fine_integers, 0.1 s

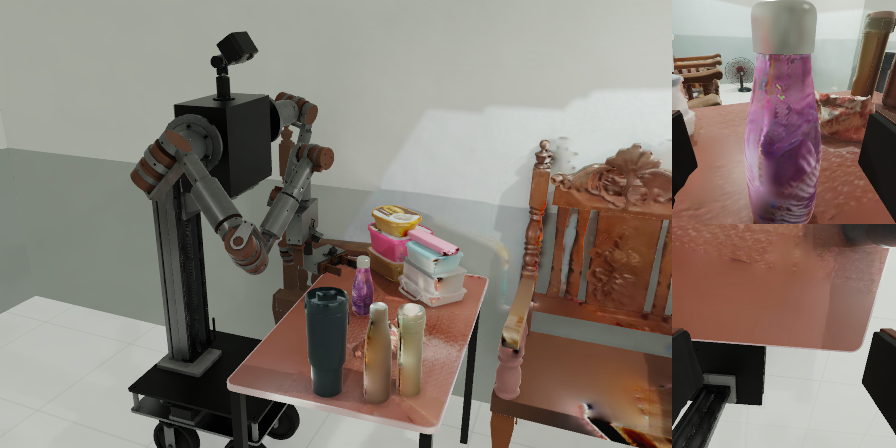R 347 -297 309, 0 0 -100, 9 -100 0, 72. L 358 25 139, 93 -36 -2, -36 -93 1, 72. Camera 949 -1673 949, -32 88 -34, 94 35 0
34717,-29715,30944,31370,1442,38,7173,35777,2507,13871,20456,-3716,19958,7184

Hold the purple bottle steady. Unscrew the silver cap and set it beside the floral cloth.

35131,-28481,30864,31527,1442,-103,7173,35778,2512,13864,20458,-3715,19957,7187
